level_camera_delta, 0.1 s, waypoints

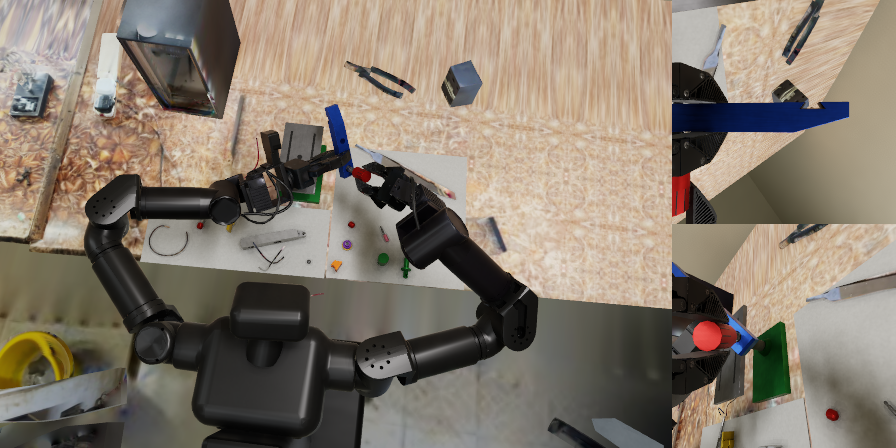R 74 1222 478, -51 67 53, -51 26 -82, 30. L 21 1253 549, 83 27 49, 52 -69 -50, 26. Camera 1445, 0 96 28, 100 0 0

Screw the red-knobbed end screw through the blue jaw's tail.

R498498502461553543470 L500497500500500499474
